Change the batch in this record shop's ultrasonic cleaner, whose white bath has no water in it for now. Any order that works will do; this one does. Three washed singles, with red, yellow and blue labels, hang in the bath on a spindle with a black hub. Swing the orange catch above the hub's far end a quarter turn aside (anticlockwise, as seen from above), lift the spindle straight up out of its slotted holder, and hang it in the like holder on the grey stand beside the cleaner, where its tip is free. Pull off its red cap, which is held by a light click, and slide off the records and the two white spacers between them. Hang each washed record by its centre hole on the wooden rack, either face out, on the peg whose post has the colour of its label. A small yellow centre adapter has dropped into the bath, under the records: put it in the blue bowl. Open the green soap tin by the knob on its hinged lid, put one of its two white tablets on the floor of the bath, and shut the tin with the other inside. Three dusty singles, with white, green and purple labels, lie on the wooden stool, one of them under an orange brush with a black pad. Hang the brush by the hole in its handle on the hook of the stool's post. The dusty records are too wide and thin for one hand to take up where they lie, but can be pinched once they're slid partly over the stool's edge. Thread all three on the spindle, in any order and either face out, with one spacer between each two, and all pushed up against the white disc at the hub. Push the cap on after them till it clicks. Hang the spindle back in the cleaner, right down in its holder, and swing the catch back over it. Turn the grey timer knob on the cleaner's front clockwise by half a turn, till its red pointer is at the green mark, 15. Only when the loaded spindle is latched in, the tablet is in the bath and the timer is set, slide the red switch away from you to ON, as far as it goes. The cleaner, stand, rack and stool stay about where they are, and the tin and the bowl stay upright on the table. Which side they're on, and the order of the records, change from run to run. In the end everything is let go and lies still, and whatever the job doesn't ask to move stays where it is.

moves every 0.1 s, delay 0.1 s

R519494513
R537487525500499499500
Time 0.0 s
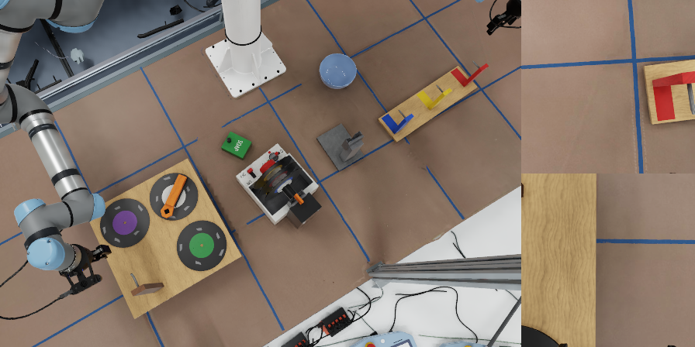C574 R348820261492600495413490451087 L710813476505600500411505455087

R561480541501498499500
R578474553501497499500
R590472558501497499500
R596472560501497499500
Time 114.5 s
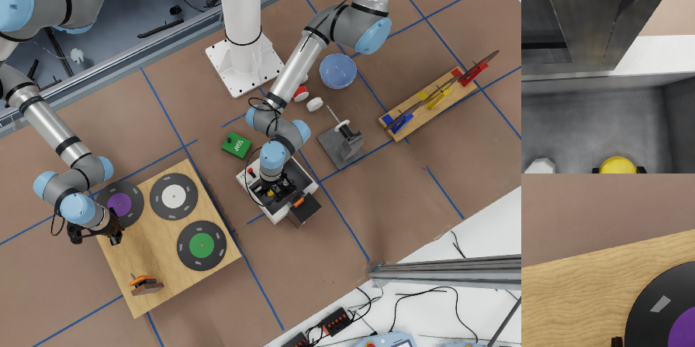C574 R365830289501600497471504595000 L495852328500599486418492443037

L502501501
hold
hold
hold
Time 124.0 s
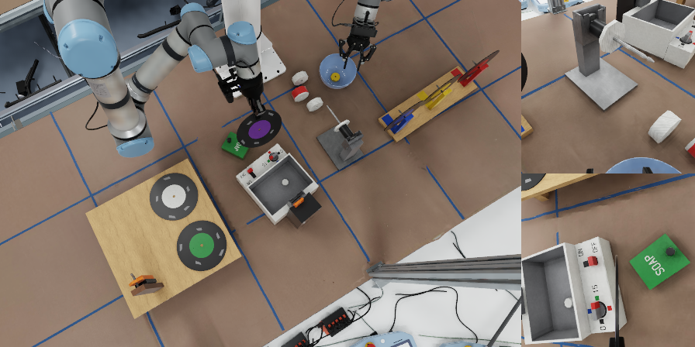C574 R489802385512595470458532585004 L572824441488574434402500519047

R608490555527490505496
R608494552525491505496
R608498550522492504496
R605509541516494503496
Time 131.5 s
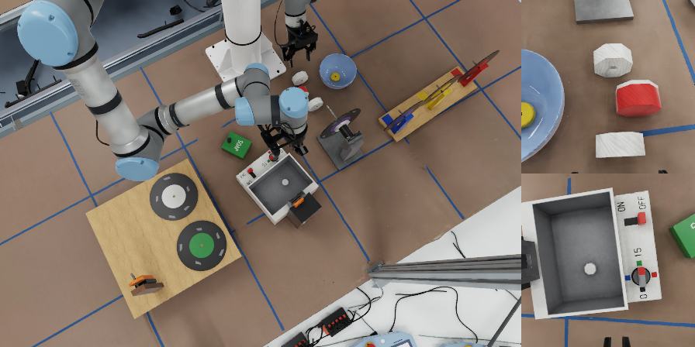C574 R507806352505600499448503585011 L524840456516592464409500459073

R401519439 L494502502
R401519439 L498501501
R401519439499500501500
R401519439
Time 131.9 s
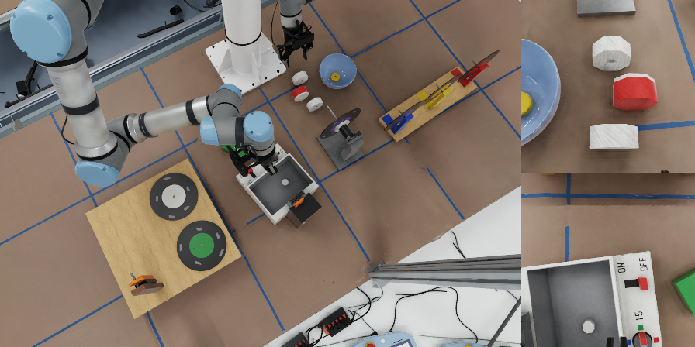C574 R483812337505600499448503585008 L522840456517592465410500457076

R401519439
R402519439499500501500
R402520439
R402520440499500501495
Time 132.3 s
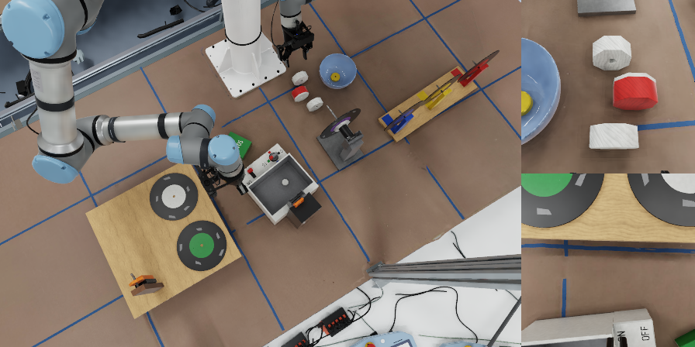C574 R460817323504600498448504585008 L522840457517592465410500457076

R401520440499500501495
R403520441499500501493
R406519442
R421516452499500501495
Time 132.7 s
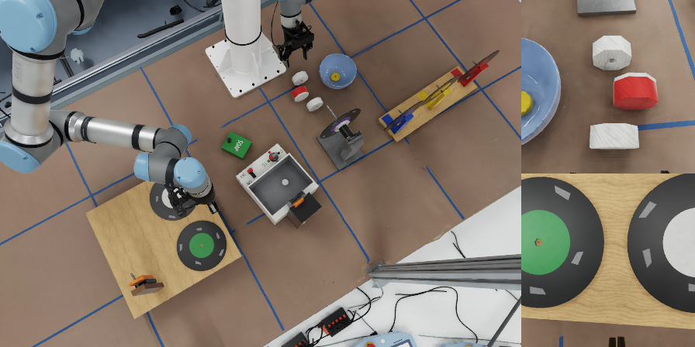C574 R437822308503600497448504585003 L522840457517592465410500457076

R435513460
R456508473
R473505483
R485502491
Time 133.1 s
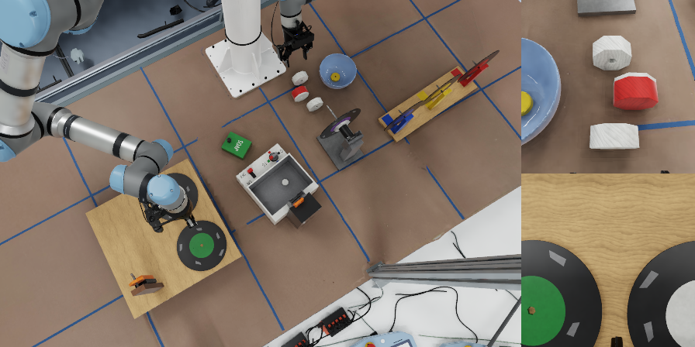C574 R422825300502600497448504585000 L522840457517592465410500457076

R493501495
R496500497
R498499498
hold
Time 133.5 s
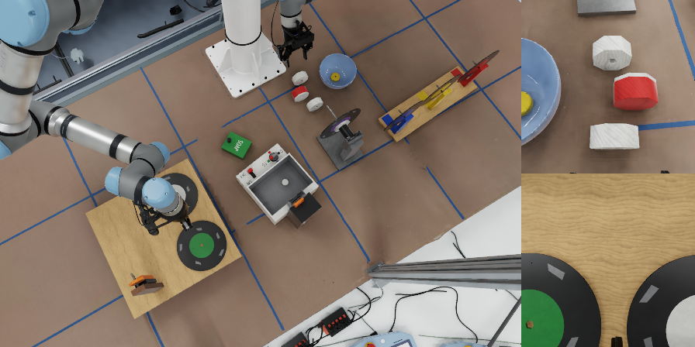C574 R420825298502600497448504585000 L522840457517592465410500457076

hold
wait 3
R501516500 L504510490
R501531499500501500500 L509521479
R501535499 L512532474
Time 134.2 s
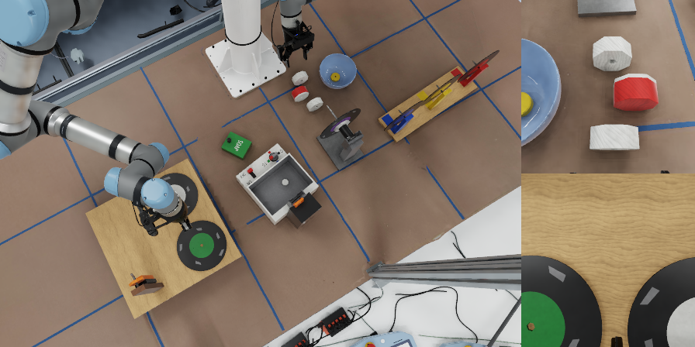C574 R420826298502600497448504585000 L523841455517592465410500457076

R500533500 L513540472
R500524500 L511541477
R500515501 L509539483
R500508501 L506529489
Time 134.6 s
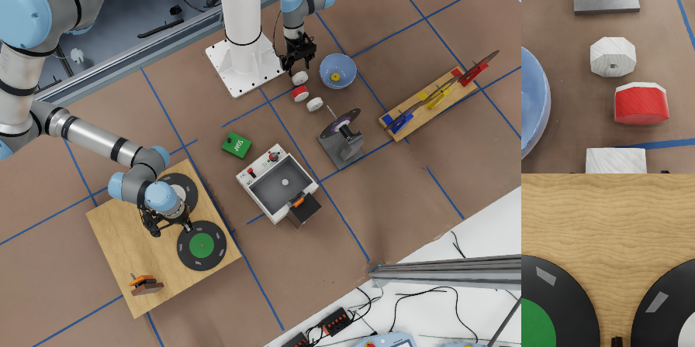C574 R420834298502600497448504586000 L526850449517592465410500457076

R500504501 L503519494
R497503505 L502511497501501500460
R494502509 L501506499501501500460
R492501513 L500502500501501500460
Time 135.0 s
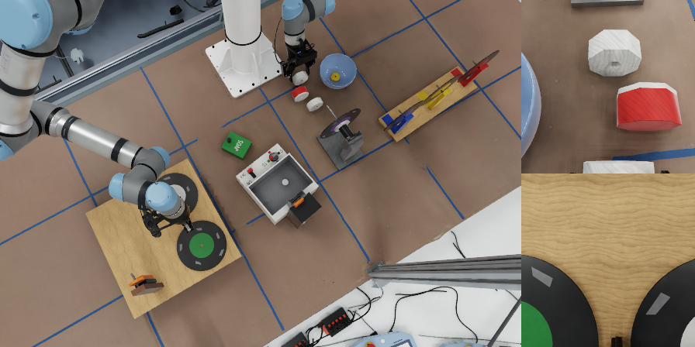C574 R420835298502600497449504586000 L526854447517592465410500457076

R491500516 L500500501
R490499519 L500499501500500500460
R489499521 L500498501500500500460
R487499523 L500498501500500500460
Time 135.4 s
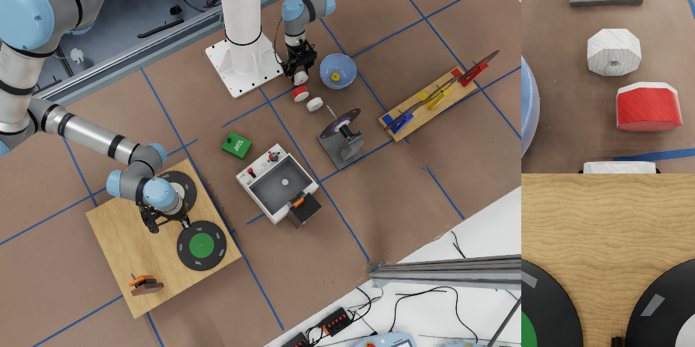C574 R417835302502600497449504586000 L526854447517592465410500457061

R486500525 L500498501500500500460
R486500525
R485500526
R486500525
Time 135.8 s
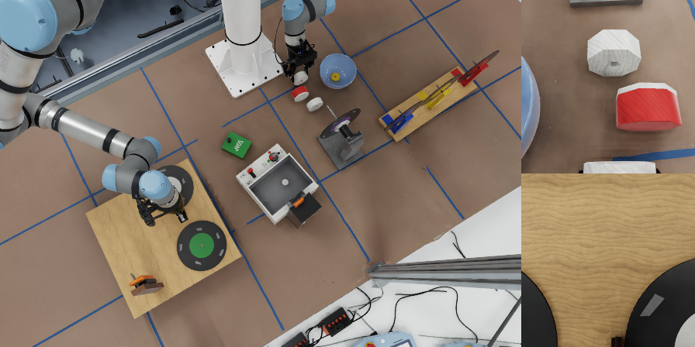C574 R414835308502600497448504586000 L526854447517592465410500457061

R486500525
R489499520
R492499514
R495499509
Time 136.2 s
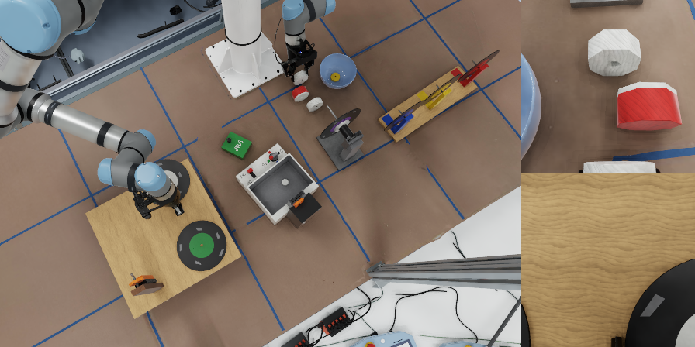C574 R411835313502600497448504586000 L526854448517592465410500457061

R498500505
R499500503
hold
hold
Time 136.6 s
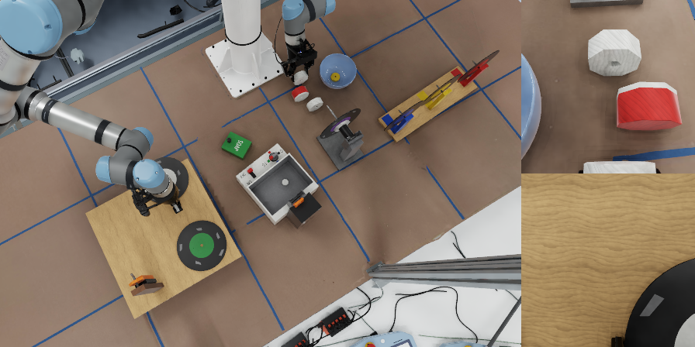C574 R410835314502600497448504586000 L526854448517592465410500457061

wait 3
R499485508498502500500 L500475498
R497470516495503499500 L501450495
R491472537479512495514 L508429481500499500490
R485480550467518492500 L514416466499498500490
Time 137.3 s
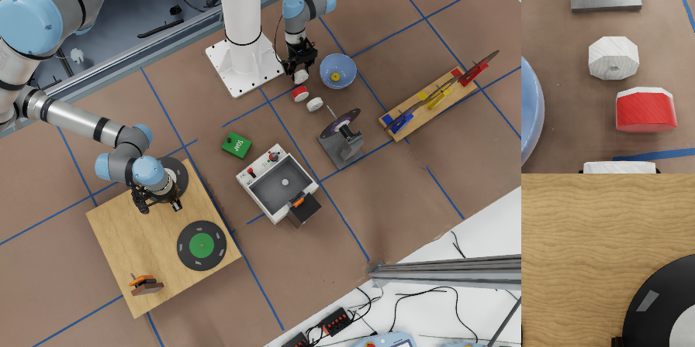C574 R410831317502600493450507586000 L527847447517592465410500457061

R488486548466519491500 L514432469
R488487553462520488507 L525452443498494499490
R490485557460521486500 L535471421498491499490
R489485559460521486500 L541480408498491499490
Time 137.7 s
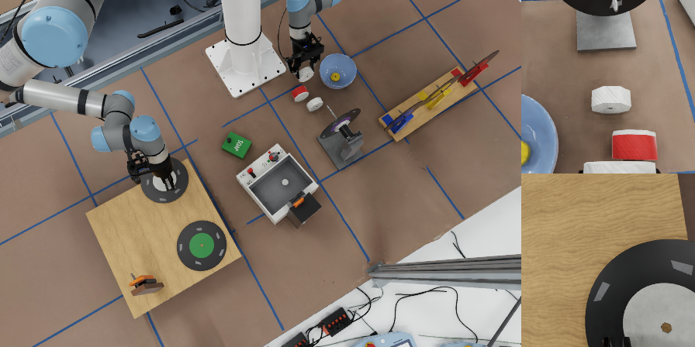C574 R405829330504593463466536587014 L531832436518592464411500454061

R489485560459520486500 L544484403498491499490
R492485554464516487504 L538484419498493499490
R493486549468513489506 L530484437499496499490
R494487545470512490508 L520487459
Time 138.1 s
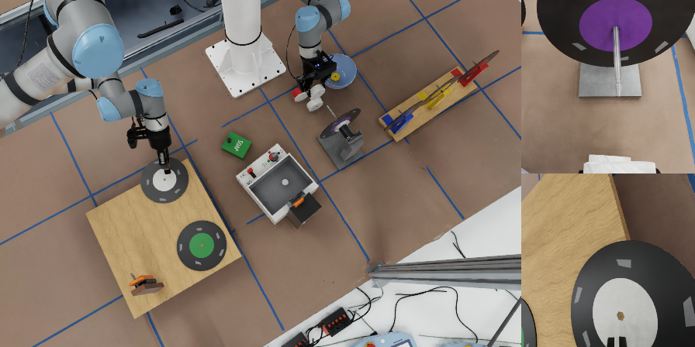C574 R401827342502577436485564575007 L541828415522591464414500448061

R495489543473511491508 L513490477
R495490539476510492505 L507494488
R494491536478509493500 L504497495
R496492526484507495500 L502499498
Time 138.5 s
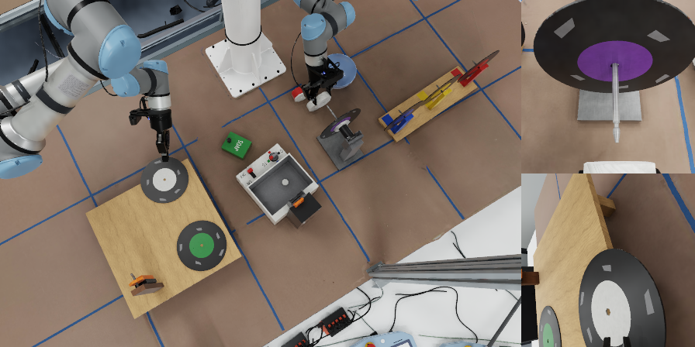C574 R400825352500561420497580561015 L544826409522591464415500448061

R497494517489504497500
R499496509494502498500
R499498504497501499500
R500499502
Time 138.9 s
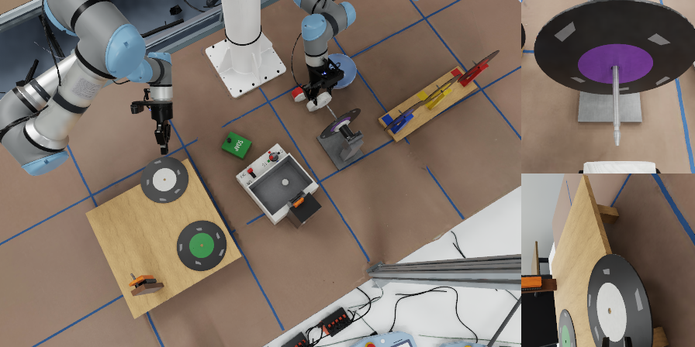C574 R399823356498553416501585553016 L544826409522591465415501448061

hold
hold
hold
hold
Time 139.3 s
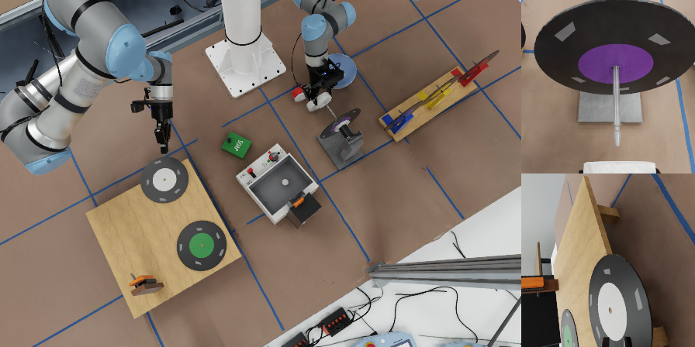C574 R399823357498553415501585553016 L544826409523591465415501448061

hold
hold
hold
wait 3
R499508503489501500500 L503499494
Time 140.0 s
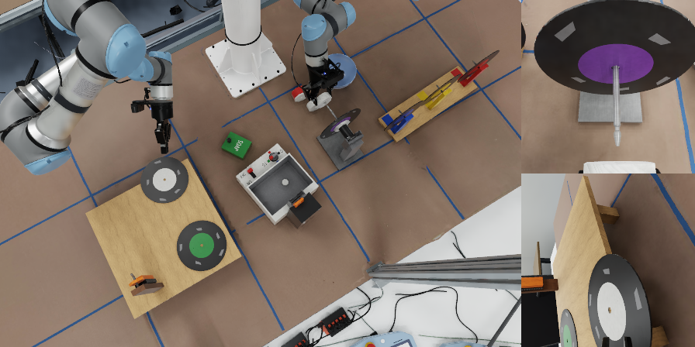C574 R399823357498553415501585553016 L544826409523591465415501448061

R500515507478501501500 L506499488
R500524512466502501500 L507499486
R502529517457502502500 L507499486
R503529516457502501500 L506499488
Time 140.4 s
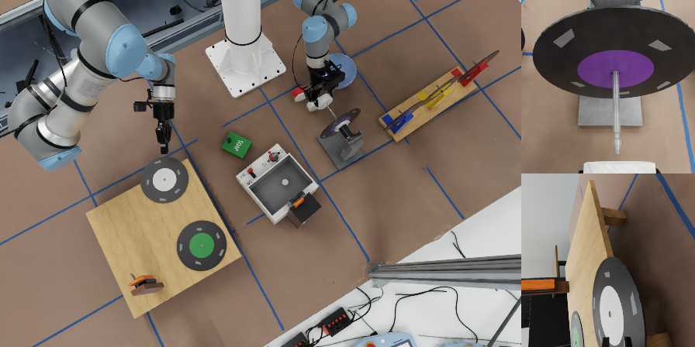C574 R398828358496536407501593536016 L545826407523591465415501448061

R504527513458501501500 L506499489
R504519496469501501500 L505499492
R503513479480500501500 L503499494
R501505467489500500500 L502499496
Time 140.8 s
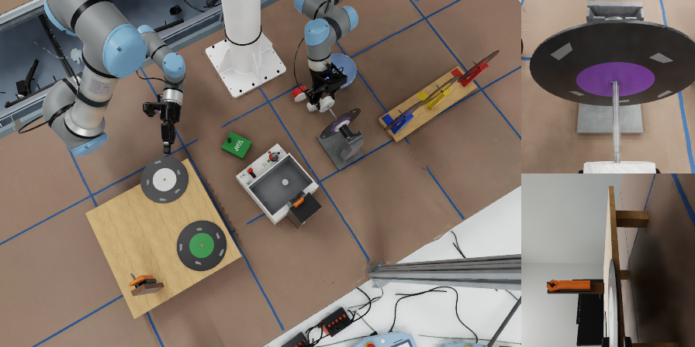C574 R399835359494505400500600505016 L547826404523591465415501448061

R500500460495500500500 L501500497
R500499467
R500498477
R500499487499500500483
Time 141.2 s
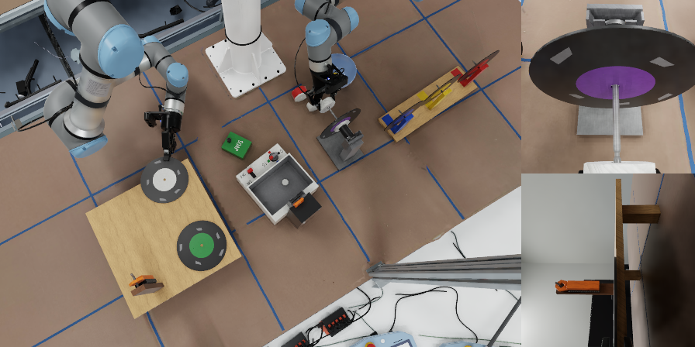C574 R399835350494500400500600500016 L547826404523591465415501448061

R501499494500500500483
R501499497500500500483
R501500499
R501500500500500500494
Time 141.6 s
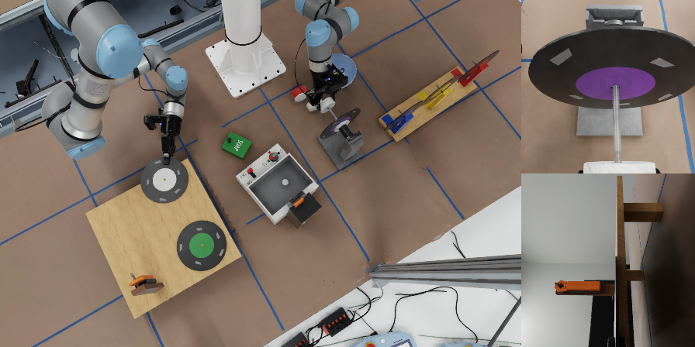C574 R399835349494500400500600500003 L547826404522591465415501448061

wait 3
R500491503 L504498495
R500481505 L507497489500499501490
R500481505 L513497480
R499484504 L517498472
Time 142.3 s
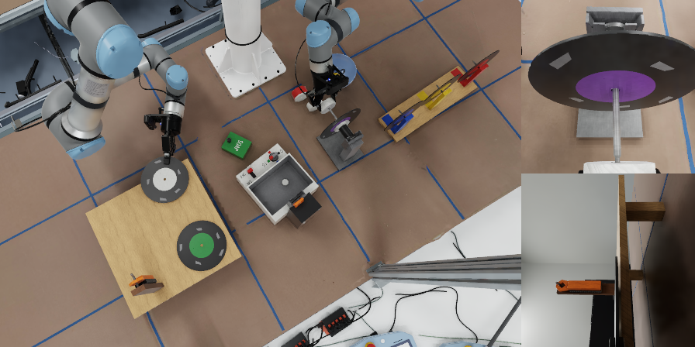C574 R399832349494500400500600500003 L548825402522591465415500447061

R499490502 L520498469
R499494501 L520499468
R499497500 L520499469
R499498500 L519499470
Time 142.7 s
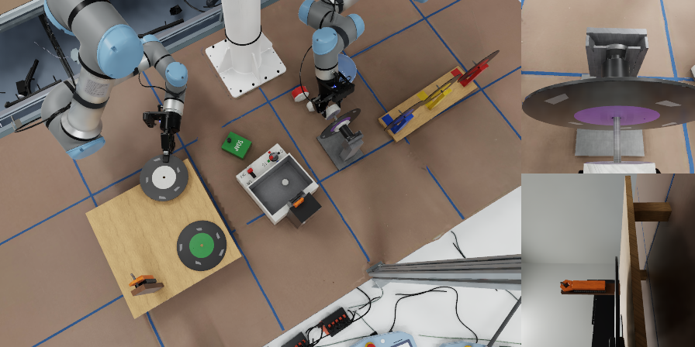C574 R399830350494500400500600500003 L553825395522591465415500447061

L516499474
L514499478
L510499484
L506499490
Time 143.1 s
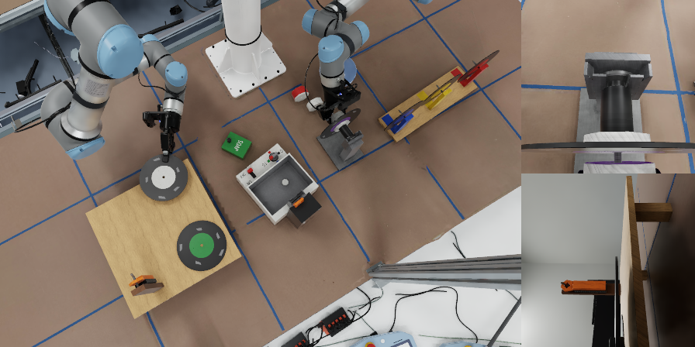C574 R399829350494500400500600500003 L557825388522591465415500447061

L503499495500500500515
L501500498500500500515
L501500499500500499515
L500500500500500499515
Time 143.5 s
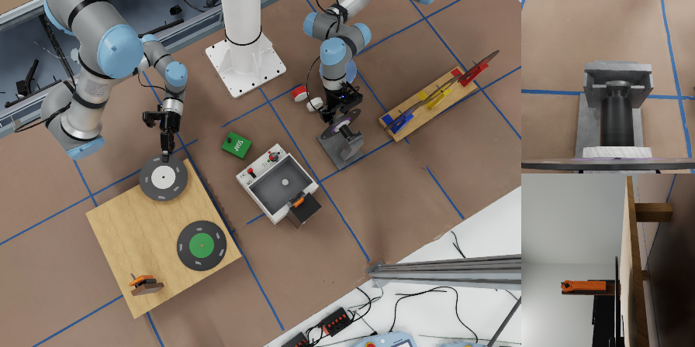C574 R399829350494500400500600500003 L557825387522591465415500447063

L500500500500500500512
hold
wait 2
R523490502508497502497 L496482511
R545479504517494503497 L493464521
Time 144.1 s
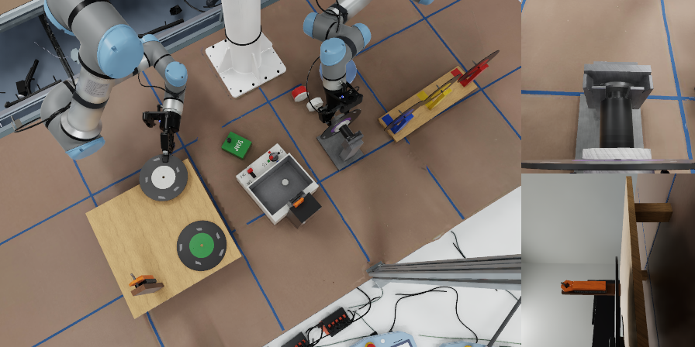C574 R399830350494500400500600500003 L557824387522591465415500447075

R571466507527490506497 L496456541497508499500
R590456508534487507497 L500455558494516499500
R600450510539486508497 L515480578488528497500
R605445510540485508497 L527505592484538497500
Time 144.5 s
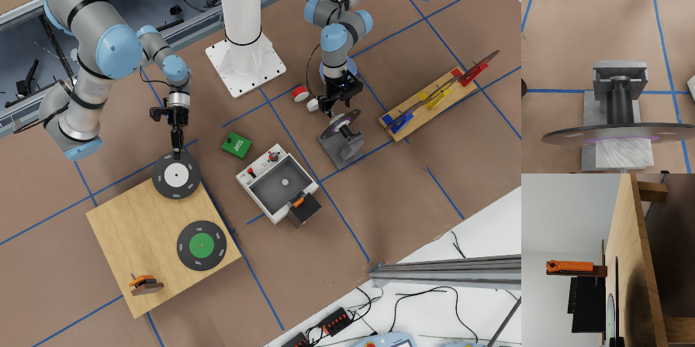C574 R416823352501524403494597524003 L557815397520590461411499454075

R606443511540484508497 L533518597482543497500
R607442511540484508497 L536522599481544497500
R609444514541483507497 L535520595482542497500
R612445517542483507497 L533517591483539497500
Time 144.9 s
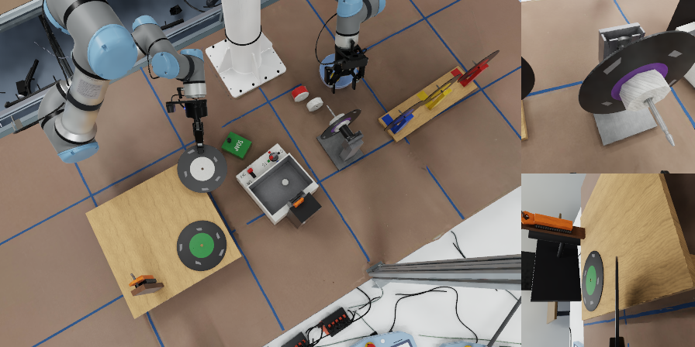C574 R439812354507553415484584551003 L564821420504582443401497488075

R615450525542483507497 L528513575486531498500
R618455533541482506497 L524510561489525498500
R616464544538483505497 L517506541493516499500
R612473551535484505497 L511503525496510499500
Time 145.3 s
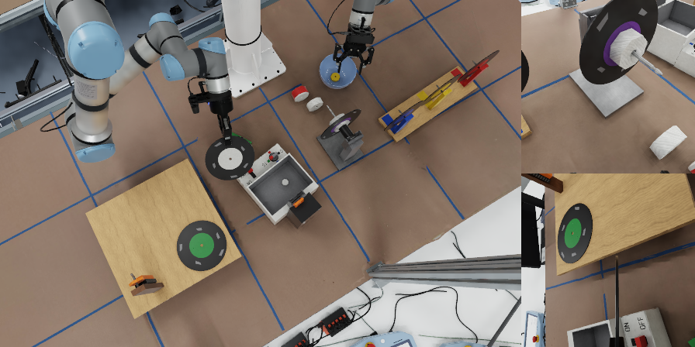C574 R465802360511579439472561574003 L570824438490576435401499514075

R606483558532486505497 L506502514498505499500
R601491563530488505497 L503501507
R597496567528489505497 L502500503
R595500569527490505497
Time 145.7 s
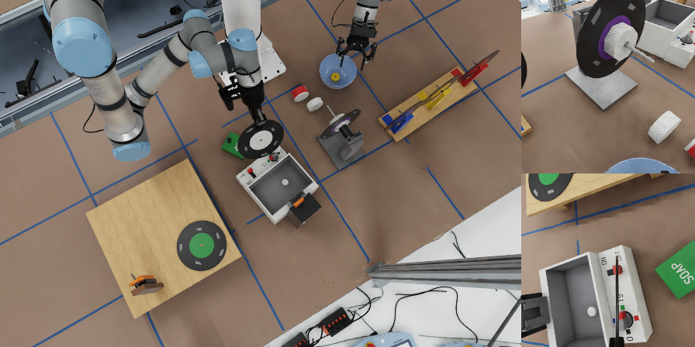C574 R490799374512592464461538584003 L572825441488575434402500518075

R594501569527490505497
R593502568526490505497
R594506565524491505497
R595509561522492504497
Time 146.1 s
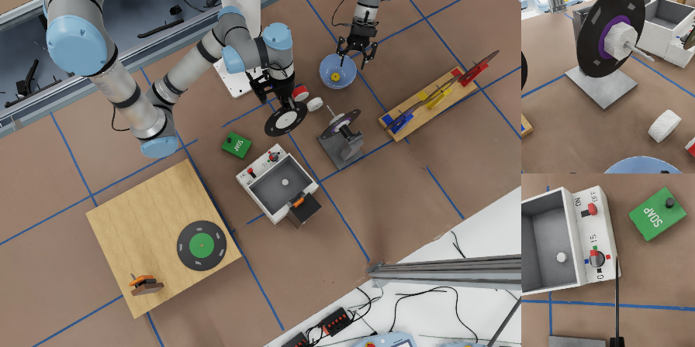C574 R512800391510599486452517586003 L572825441488574434402500519075

R593517551516494503497
R591525542511496502497
R575527529507498501496
R559526518504499501497
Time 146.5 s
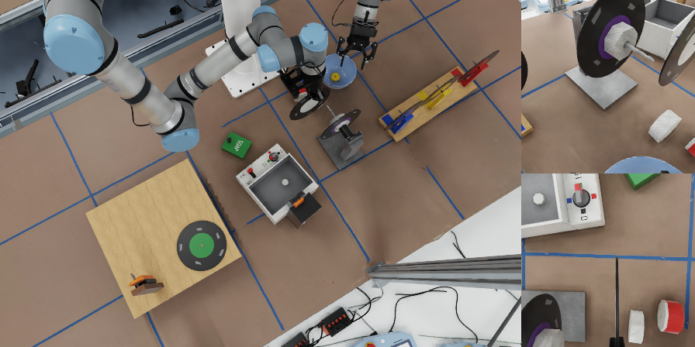C574 R534805403508600499448505585003 L572825441488575434402500519075

R539519510
R523513505
R512507502
R506503501
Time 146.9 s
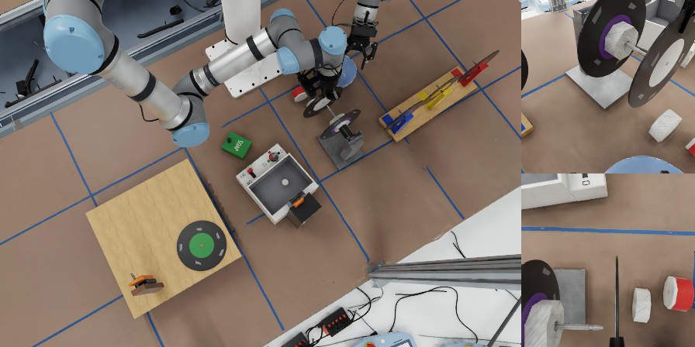C574 R543810405507600501448503585003 L572825441488575434402501518075

R503501500
hold
hold
hold
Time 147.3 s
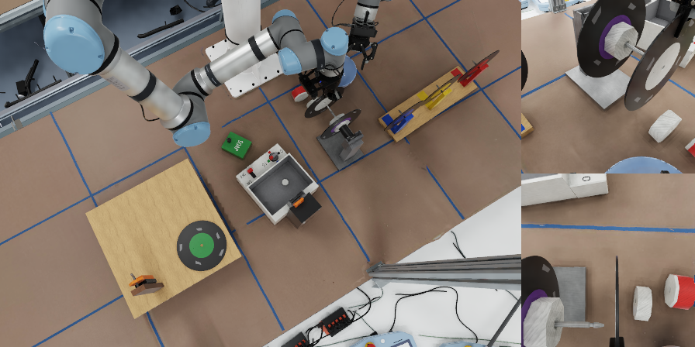C574 R544810405507600501448503585003 L572825441488575434402500518075

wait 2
R502497497
R505495493
R504496493
R503497495
R504499493
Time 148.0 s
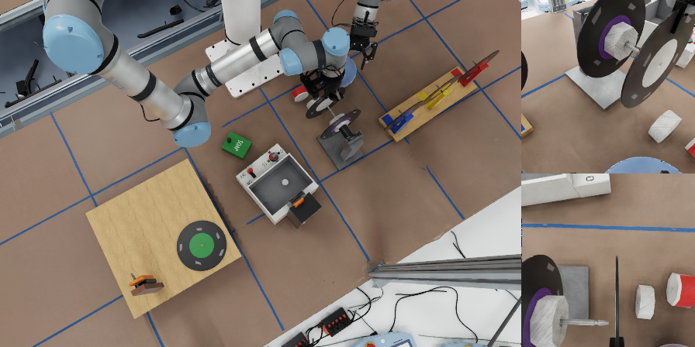C574 R545809404507600501448503585003 L572825441488575434402500518075

R505499491
R506500490
R506500490
R505500492
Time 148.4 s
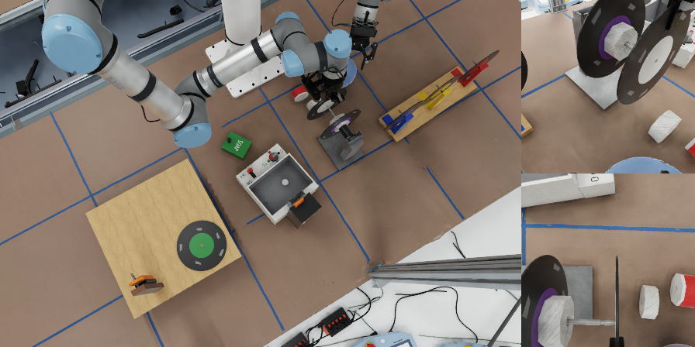C574 R546809402507600501448503585003 L572824441488574434402500518075

R503500495
R502500497
hold
hold
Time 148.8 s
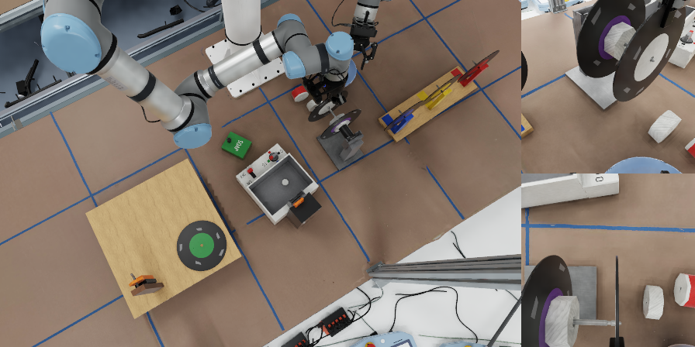C574 R547809401507600501448503585003 L572824441488574434402500518075

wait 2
R510500483
R520500467
R523500462
R523499461
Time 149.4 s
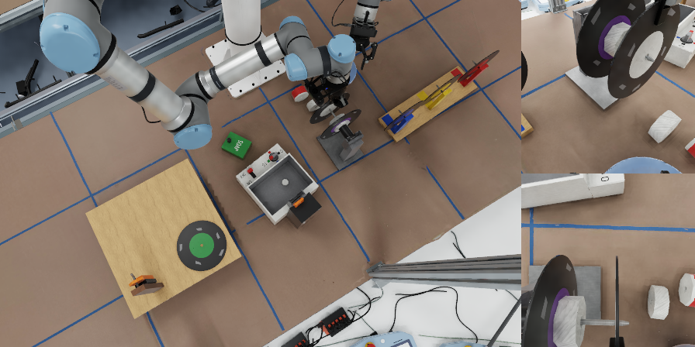C574 R550809396507600501448503585003 L572824441488574434402500518075

R517499472
R511500482
R506500490500500500514
R503500495500500500513
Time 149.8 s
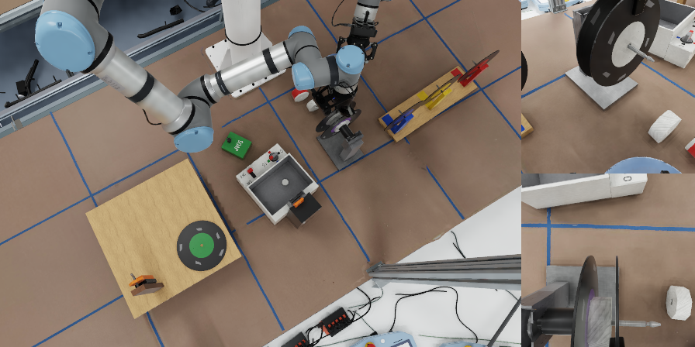C574 R554809390507600501448503585003 L572824441488574434402500518075

R501500498500500500513
R500500499500500500513
R500500500500500500506
hold
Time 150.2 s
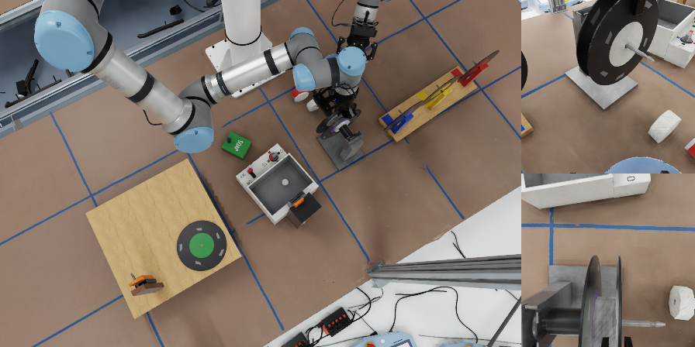C574 R554808389507600501448503585016 L572824441488574434402500518075

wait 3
R496477497 L480510492505490501500
R492454494 L459519484511480502500
R478444477 L436528475517468503500
R465441462 L419533469521460503500
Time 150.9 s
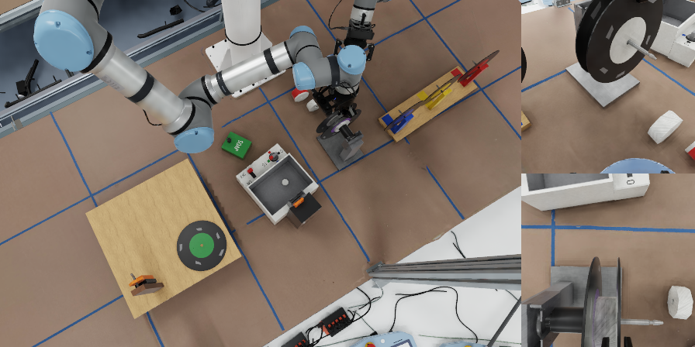C574 R553802388507600501448503585016 L566828439494578438400499509075

R447470438499501501500 L414534468522457503500
R432501418 L413533468522456503500
R425518409 L426526473519463502500
R423526406 L440522479515470501500
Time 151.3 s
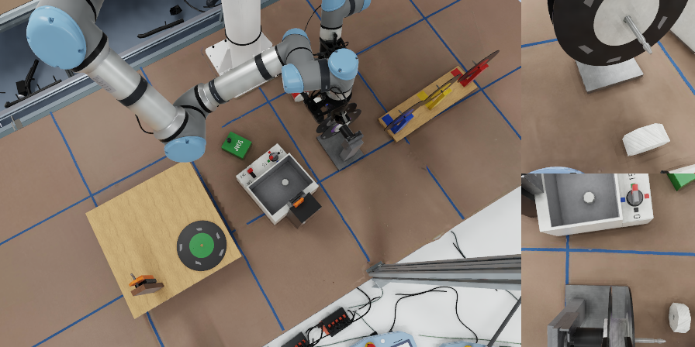C574 R541796373507600501448503585016 L546837431510588454404498473075

R424525407499501501495 L460513486510480501500
R425523408499501501495 L476507491506487500500
R426522409499501501494 L487504495503493500500
R426521409 L494502497502496500500
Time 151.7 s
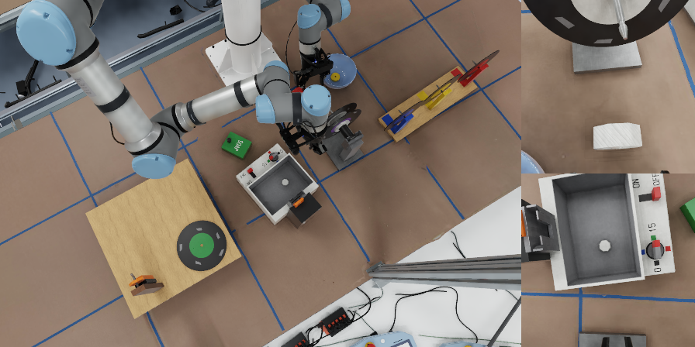C574 R523802350506600500449503586013 L537840428517592464409500458075

R427521410 L497501498
R427521410499500501500
R427521410
R426521410
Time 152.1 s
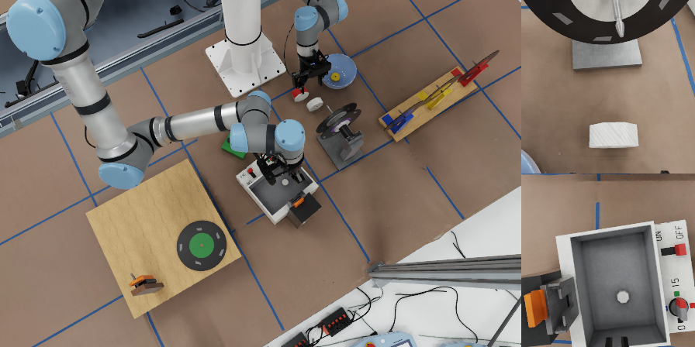C574 R506807328505600499449503586010 L536840427517592465410500456075

R426521410499500501500
R426522410
R426522410499501502494
R426522410499501502494
